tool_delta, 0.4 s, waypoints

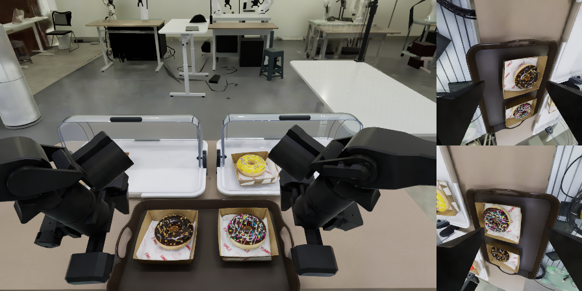R 135 412 345, -18 92 34, 0 34 -94, 86. L -186 414 337, 17 91 37, -2 -37 93, 86. Camera 553, 0 54 84, 100 0 0

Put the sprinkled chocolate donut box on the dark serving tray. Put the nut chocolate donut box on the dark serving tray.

R510497489499500499499 L510502488500500501499
